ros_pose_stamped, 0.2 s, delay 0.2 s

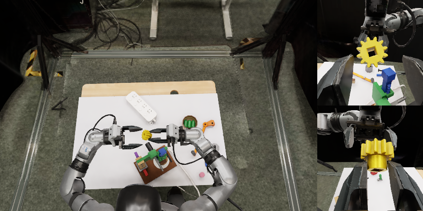R 293 -11 340, 3 100 -3, 100 -3 2, 24. L 287 31 352, 2 -100 1, -100 -2 6, 57. Camera 65 -42 1196, 38 0 -92, -3 -100 -1
right_pose: {position: {x: 0.2930, y: -0.0109, z: 0.3403}, orientation: {x: -0.509, y: -0.504, z: -0.505, w: 0.482}}
right_gripper: {position: 0.0235}
left_pose: {position: {x: 0.2869, y: 0.0311, z: 0.3519}, orientation: {x: 0.519, y: -0.477, z: 0.492, w: 0.511}}
left_gripper: {position: 0.0569}

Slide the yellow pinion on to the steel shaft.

right_pose: {position: {x: 0.2774, y: -0.0156, z: 0.3720}, orientation: {x: -0.558, y: -0.428, z: -0.481, w: 0.524}}
right_gripper: {position: 0.0000}
left_pose: {position: {x: 0.3010, y: 0.0501, z: 0.3047}, orientation: {x: 0.544, y: -0.516, z: 0.463, w: 0.473}}
left_gripper: {position: 0.0355}
